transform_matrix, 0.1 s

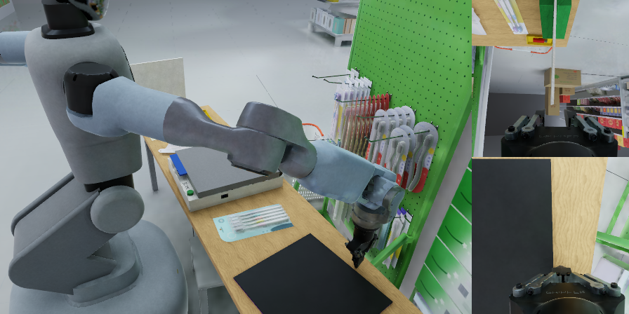R 557 -481 450, 8 2 -100, 99 14 9, 0. L 124 647 755, 97 0 -26, 0 100 0, 30. Camera -36 -909 1229, 38 75 -54, 89 -45 0
right matrix: -0.141 0.986 0.085 0.557 0.990 0.140 0.018 -0.481 0.006 0.086 -0.996 0.450; gripper: 0.000
left matrix: -0.261 0.001 0.965 0.124 0.001 1.000 -0.001 0.647 -0.965 0.001 -0.261 0.755; gripper: 0.030

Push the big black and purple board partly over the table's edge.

right matrix: -0.144 0.986 0.086 0.554 0.990 0.144 0.012 -0.483 -0.001 0.087 -0.996 0.449
